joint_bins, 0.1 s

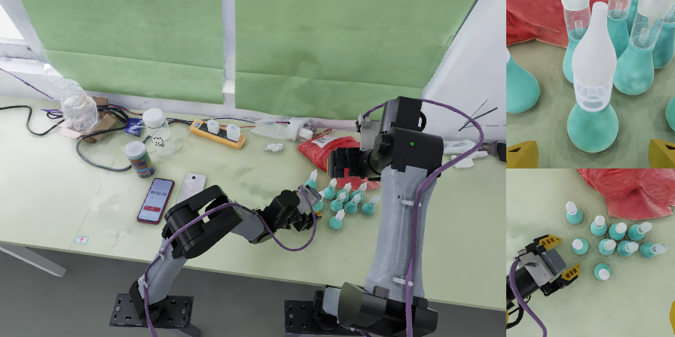R joints -13 77 98 -83 -7 -11, 276 -272 323, 48 2 -88, 0 -100 -2, 93. L joints -54 126 61 39 0 -1, 319 -215 45, 53 -73 -44, -81 -59 0, 61. Camera -114 -37 871, 57 1 -82, 3 -100 1

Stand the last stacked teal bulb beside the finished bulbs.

128 128 128 128 128 128 255 128 115 121 123 128 128 168
